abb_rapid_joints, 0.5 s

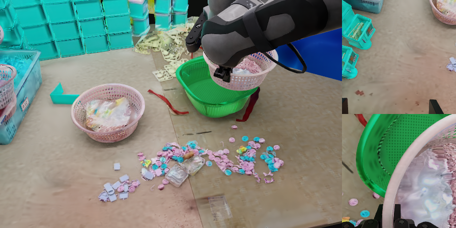R joints 3 18 5 -110 -23 136 -26, 663 -258 210, 22 -22 -95, 71 -63 31, 13. L joints 4 -63 5 -162 2 125 8, 346 352 382, 45 0 -90, -3 -100 -1, 88. Camera 60 45 712, 69 -15 -71, -22 -98 0
T_ROB_R: MoveAbsJ [3.0,17.7,5.2,-109.7,-23.2,135.5,-25.6], vmax, fine, tool0;
T_ROB_R: g_MoveTo 13.5;
T_ROB_L: MoveAbsJ [4.0,-63.0,5.4,-162.0,1.6,125.1,8.2], vmax, fine, tool0;
T_ROB_L: g_MoveTo 88.4;

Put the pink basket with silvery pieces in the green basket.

T_ROB_R: MoveAbsJ [2.2,25.6,7.8,-99.6,-21.1,135.8,-35.4], vmax, fine, tool0;
T_ROB_R: g_MoveTo 0.0;
